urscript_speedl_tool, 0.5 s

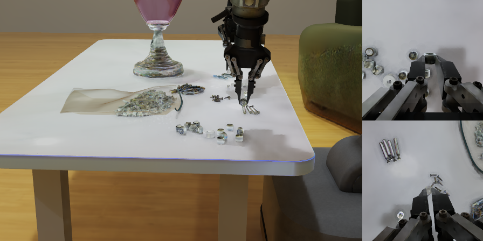R 123 285 1381, -18 79 -58, -98 -9 18, 8. L 131 298 1109, -1 97 26, 99 4 -12, 14. Camera 365, 0 30 96, 100 0 0

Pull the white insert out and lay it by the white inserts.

speedl(in_tool([-0.183, -0.003, -0.024, 0.10, -0.48, 0.18]), a=5) # right
rq_move(255) # right
speedl(in_tool([-0.047, 0.022, 0.072, -0.05, -0.14, -0.05]), a=5) # left
rq_move(255) # left
